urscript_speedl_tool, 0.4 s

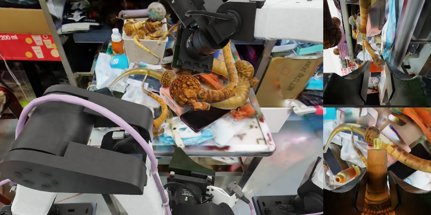R 67 368 473, -13 71 69, 98 20 -2, 40. L 56 503 293, 24 14 96, 8 98 -16, 29. Camera 550, 1 74 67, 100 -2 0

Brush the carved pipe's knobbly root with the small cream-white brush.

speedl(in_tool([0.002, -0.002, 0.000, 0.00, 0.01, -0.01]), a=5) # right
rq_move(255) # right
speedl(in_tool([0.001, -0.001, 0.001, -0.01, -0.01, 0.01]), a=5) # left
rq_move(166) # left
